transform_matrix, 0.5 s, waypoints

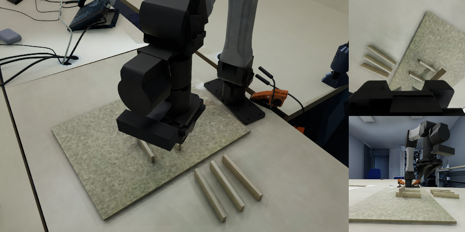R 221 104 101, -1 -1 -100, 55 -84 0, 29. Camera 428 440 496, -35 -64 -68, -87 49 -1
matrix: 0.838 0.546 -0.008 0.221 0.546 -0.838 -0.010 0.104 -0.012 0.004 -1.000 0.101; gripper: 0.029

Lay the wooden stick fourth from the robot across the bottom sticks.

matrix: 0.116 0.993 -0.014 0.156 0.993 -0.116 -0.006 0.209 -0.008 -0.014 -1.000 0.091; gripper: 0.030
